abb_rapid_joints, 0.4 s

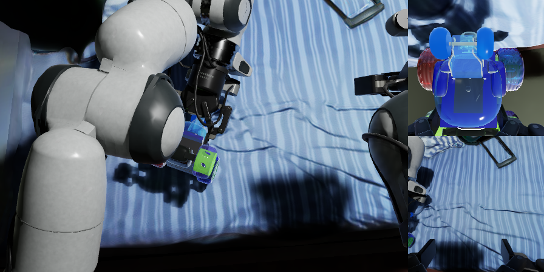R joints -5 -63 -6 -160 1 123 -10, 346 -299 376, 46 4 -89, 1 -100 -3, 90. L joints -17 51 -13 -76 3 58 -9, 380 41 130, -84 38 -39, -41 -91 0, 75. Camera -61 34 1095, 43 -3 -90, -7 -100 0
T_ROB_R: MoveAbsJ [-4.8,-62.9,-6.4,-160.3,0.9,123.2,-10.1], vmax, fine, tool0;
T_ROB_R: g_MoveTo 89.6;
T_ROB_L: MoveAbsJ [-17.4,50.6,-13.2,-75.8,3.1,58.0,-8.9], vmax, fine, tool0;
T_ROB_L: g_MoveTo 75.4;

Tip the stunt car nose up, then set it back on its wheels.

T_ROB_L: MoveAbsJ [-17.3,50.1,-13.2,-76.7,2.3,58.4,-8.9], vmax, fine, tool0;
T_ROB_L: g_MoveTo 35.4;
